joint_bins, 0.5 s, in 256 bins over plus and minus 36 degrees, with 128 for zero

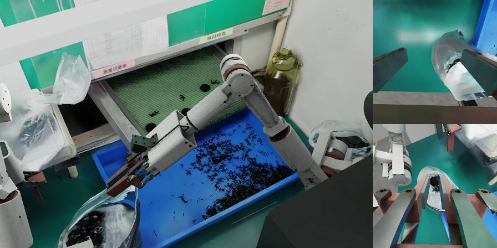R joints 141 -113 -116 -87 39 96 -9, 383 220 367, 14 76 -63, 93 -33 -19, 16. L joints -128 -89 99 -113 -14 150 -20, 473 407 293, 0 -2 -100, 2 -100 2, 78. Camera -44 300 1014, 58 -33 -75, -49 -87 0

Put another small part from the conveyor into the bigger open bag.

117 129 109 153 126 101 111 4 128 128 128 128 128 128 128 255
